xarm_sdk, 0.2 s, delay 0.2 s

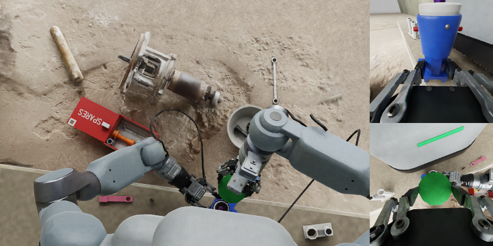R 185 -79 335, -43 15 -89, 34 94 0, 80. L 129 -64 159, -45 -82 -35, -88 48 0, 44. Camera 100 44 1551, 21 3 -98, 14 -99 0
right.set_servo_cartesian([184.7, -78.9, 334.9, -179.7, -27.2, 159.7])
right.set_gripper_position(670)
left.set_servo_cartesian([129.4, -64.2, 159.5, -179.6, -69.7, -119.0])
left.set_gripper_position(368)

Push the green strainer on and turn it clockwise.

right.set_servo_cartesian([126.3, -60.3, 321.0, -179.8, -27.3, 159.8])
right.set_gripper_position(326)
left.set_servo_cartesian([129.2, -64.1, 159.5, -179.9, -69.6, -118.8])
left.set_gripper_position(0)
